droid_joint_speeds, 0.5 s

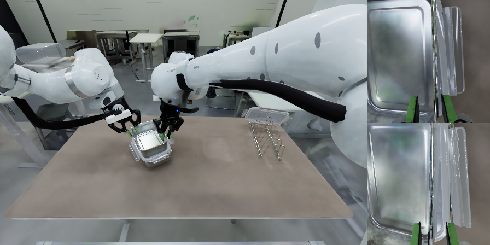R joints 57 22 -18 -96 23 118 1, 460 84 114, -13 21 -97, 49 -84 -25, 26. L joints -30 -5 17 -130 -20 124 152, 481 227 118, -7 -31 -95, -49 84 -24, 27. Camera -40 22 566, 80 -2 -60, -1 -100 3

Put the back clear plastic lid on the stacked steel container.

[-0.03, -0.24, -0.07, -0.10, -0.08, -0.06, 0.20, 0.68, 0.03, -0.28, -0.01, 0.10, 0.15, -0.29, -0.15, 0.68]
